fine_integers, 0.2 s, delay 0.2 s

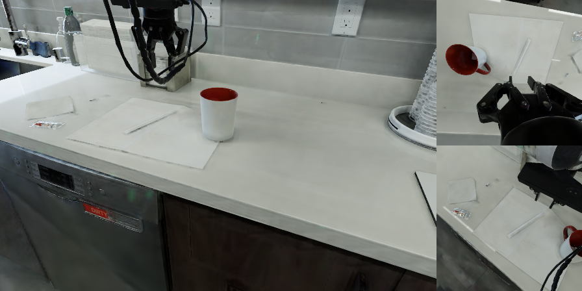R 726 -44 152, 0 2 -100, -16 99 2, 48. Camera 139 -476 352, 78 35 -52, 43 -90 2
72609,-4418,15193,-2483,31285,258,4767

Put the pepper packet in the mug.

72477,9157,12004,-2630,31204,-10,4804
